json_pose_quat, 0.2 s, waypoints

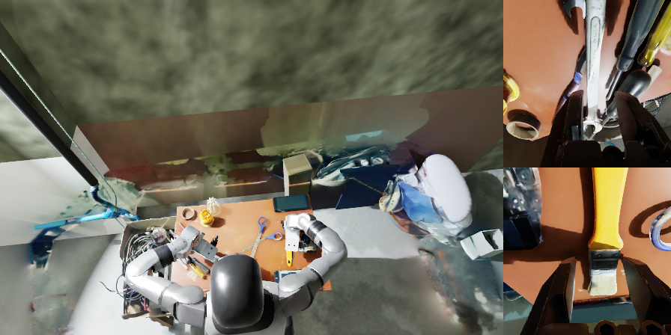R 305 -201 13, 27 -4 -96, 20 98 1, 38. L 249 171 59, 10 12 -99, -83 55 -2, 26. Camera -158 -28 1165, 56 -3 -83, -10 -100 -2
{"right": {"position": [0.305, -0.201, 0.013], "rotation": [0.136, 0.100, 0.986, -0.007], "gripper": 0.038}, "left": {"position": [0.249, 0.171, 0.059], "rotation": [0.074, -0.473, 0.878, 0.027], "gripper": 0.026}}

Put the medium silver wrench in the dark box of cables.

{"right": {"position": [0.304, -0.203, 0.012], "rotation": [0.136, 0.100, 0.986, -0.009], "gripper": 0.039}, "left": {"position": [0.255, 0.169, 0.062], "rotation": [0.085, -0.473, 0.877, 0.023]}}
